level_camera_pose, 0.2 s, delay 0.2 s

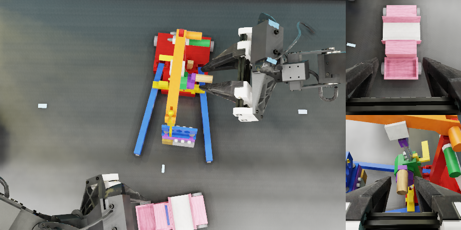R 50 646 250, -90 42 9, 10 0 99, 30. L -59 709 14, 70 70 12, 17 -1 -99, 56. Camera 780, -1 96 27, 100 1 0
R512661313410542509510500599030 L485677254570570512517499401056

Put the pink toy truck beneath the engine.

L488680254570570511516500401056
